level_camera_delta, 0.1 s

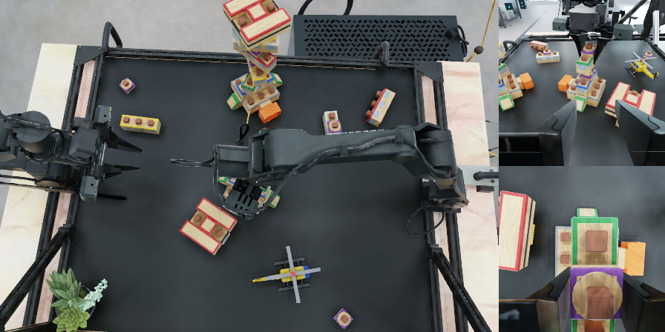R -2 836 217, -23 97 11, 42 0 91, 31. L -236 757 236, 94 33 -6, -6 -1 -100, 34. Camera 959, 0 96 28, 100 0 0

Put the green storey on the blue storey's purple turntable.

R499501503501502500469 L500500500500500500499
